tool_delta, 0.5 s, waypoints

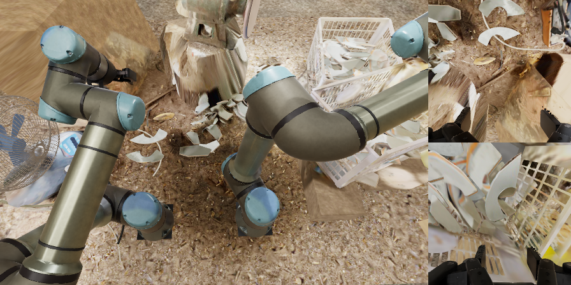R 697 586 490, 44 88 -20, 68 -17 71, 56. L -317 608 556, -3 88 48, -100 -1 -5, 88. Camera 1025, 0 88 47, 100 0 0

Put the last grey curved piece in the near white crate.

done
